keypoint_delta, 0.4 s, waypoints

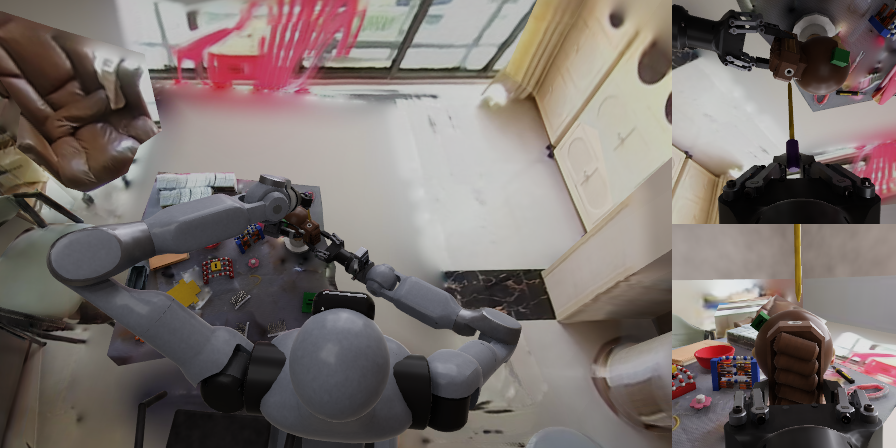R -73 1169 657, -75 17 64, 65 0 76, 58. L -78 935 661, 22 77 60, -94 0 35, 15. Camera 1291, 1 86 52, 100 -1 0

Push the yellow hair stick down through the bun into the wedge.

R500500500509500511491500489 L500510501503503496495503499
